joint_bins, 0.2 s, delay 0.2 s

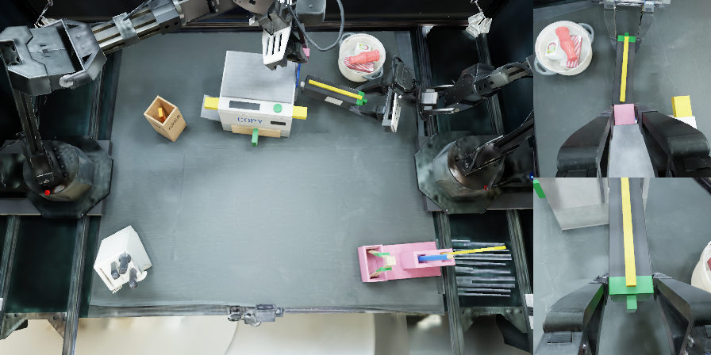R joints -67 2 74 122 57 -168, 178 -226 62, 23 87 -43, 97 -25 0, 36. L joints 28 26 -22 -25 54 42, 212 -88 208, -8 -64 -77, -99 12 0, 18. Camera -236 -4 906, 25 0 -97, -1 -100 0

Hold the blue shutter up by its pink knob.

128 128 128 128 128 128 0 128 128 128 128 128 128 0
